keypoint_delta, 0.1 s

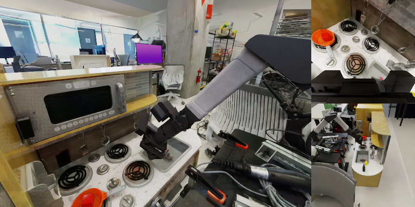R -7 384 415, -62 75 25, 12 -22 97, 50. Camera 481, 1 36 93, 100 -2 0

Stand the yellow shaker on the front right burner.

R524492523492494506508496513
